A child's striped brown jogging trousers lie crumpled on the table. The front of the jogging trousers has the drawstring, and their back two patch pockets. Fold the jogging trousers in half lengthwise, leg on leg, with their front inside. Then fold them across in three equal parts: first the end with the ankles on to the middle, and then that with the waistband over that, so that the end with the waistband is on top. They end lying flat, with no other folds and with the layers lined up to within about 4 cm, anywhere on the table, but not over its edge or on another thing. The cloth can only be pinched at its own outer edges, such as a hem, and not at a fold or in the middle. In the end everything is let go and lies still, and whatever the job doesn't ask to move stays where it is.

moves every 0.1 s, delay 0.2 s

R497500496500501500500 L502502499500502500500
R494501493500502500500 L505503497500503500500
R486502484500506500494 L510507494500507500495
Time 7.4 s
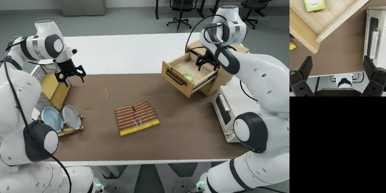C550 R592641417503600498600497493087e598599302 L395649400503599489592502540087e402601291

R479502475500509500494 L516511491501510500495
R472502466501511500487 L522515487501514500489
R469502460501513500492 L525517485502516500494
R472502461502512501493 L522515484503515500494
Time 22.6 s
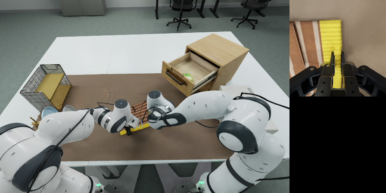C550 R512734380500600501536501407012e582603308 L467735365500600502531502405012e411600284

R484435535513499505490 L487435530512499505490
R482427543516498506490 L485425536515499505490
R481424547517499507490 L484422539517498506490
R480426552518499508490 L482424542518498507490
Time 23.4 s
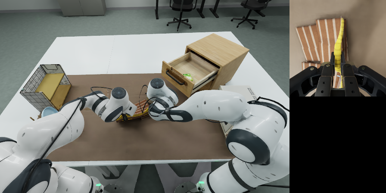C550 R506704402491595529535530411012e585600300 L459704388490595530531532410012e408600274

R476434562521500510490 L482433549520498508490
R475435563521500510490 L482433550521498508490
R474436563521499510490 L483433551521498507490
R474437564520499510490 L484434551522498507490
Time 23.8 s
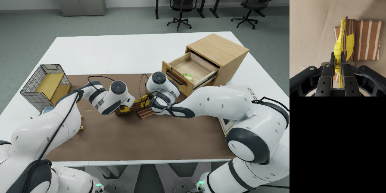C550 R502687418484586548532550420012e586600301 L453688403482586547528551418012e409600273

R473437566520499510490 L484434552522498507490
R477452550515499508490 L490451537515498504490
R477451549515499508490 L491451537515499504490
R476445550516499509490 L490445540517499505490
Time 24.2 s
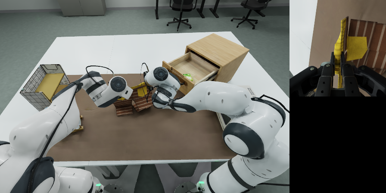C550 R498672433478574563528567431012e585601305 L448672417475573563524568431012e410600274

R476434554519499510490 L487435544519499506490
R476428556520499510490 L487429545520498506490
R480444542515499508490 L491444532515498504490
R481444538514499507490 L492444528514498504490
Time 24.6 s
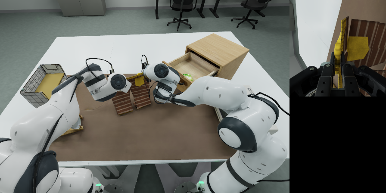C550 R495658446473561574523579443012e584603310 L444658429471560574520580443012e411600277

R481439537514498507490 L491440527514499504490
R482432537515498508490 L490433526515499504490
R484429535514499508490 L490430525514499504490
R485434529512499506490 L493434519512499503490
